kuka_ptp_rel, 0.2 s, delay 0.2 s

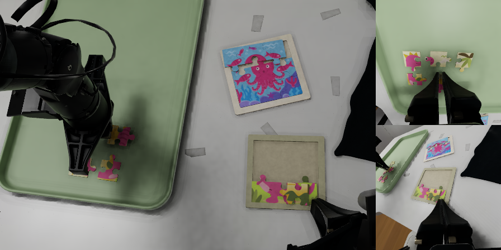R joints 87 126 -13 45 -64 41, 155 -68 15, 66 46 -59, 30 -88 -36, 0. L joints -16 106 -42 1 29 -105, 258 236 22, 2 1 -100, 100 -4 2, 6. Camera 1 0 709, 36 15 -92, 6 -99 -14

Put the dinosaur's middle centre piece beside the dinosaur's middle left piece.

R: PTP_REL {A1 0.21, A2 0.06, A3 0.18, A4 0.09, A5 -0.12, A6 0.24}
L: PTP_REL {A1 0.13, A2 0.04, A3 0.03, A4 -0.01, A5 -0.10, A6 0.14}
L: GRIP(1.8)
